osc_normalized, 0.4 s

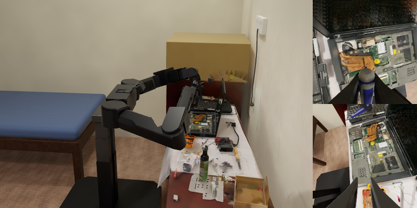R 477 31 194, 1 76 -65, 96 -19 -20, 20. L 537 296 145, 32 -29 -90, -21 -95 23, 22. Base. Camera 505 -1644 807, -12 93 -34, 99 13 0

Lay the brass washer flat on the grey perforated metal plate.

[-0.002, -0.087, -0.124, -0.188, -0.118, 0.185, 0.59, 0.017, 0.322, -0.164, 0.199, 0.209, -0.015, 1.00, 0.000, 0.000, 0.000]
